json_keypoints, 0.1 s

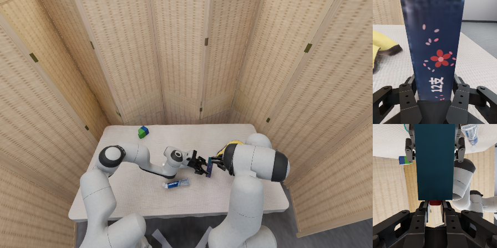R 454 -212 180, 21 98 -5, -97 21 10, 18. L 450 -179 61, -22 -89 -39, -97 21 9, 51. Camera -84 -50 1098, 69 2 -73, 1 -100 -2
{"right": {"points": [429.2, -328.8, 186.3, 472.9, -215.7, 178.5, 435.7, -207.6, 182.2]}, "left": {"points": [477.0, -71.7, 107.8, 415.3, -171.3, 63.8, 484.9, -186.1, 57.6]}}

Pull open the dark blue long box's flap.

{"right": {"points": [429.2, -328.4, 192.9, 463.7, -213.6, 182.0, 444.3, -209.3, 183.9]}, "left": {"points": [477.1, -71.7, 107.8, 435.0, -175.5, 62.0, 465.5, -182.0, 59.3]}}
